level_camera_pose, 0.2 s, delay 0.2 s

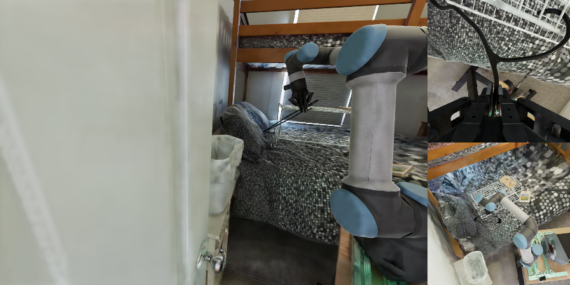R 489 132 927, 29 92 -25, 96 -28 7, 6. Camera 500, 1 34 94, 100 -3 0
R622533482529592475596472507006

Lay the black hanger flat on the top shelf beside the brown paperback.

R629536478550586489585453522000
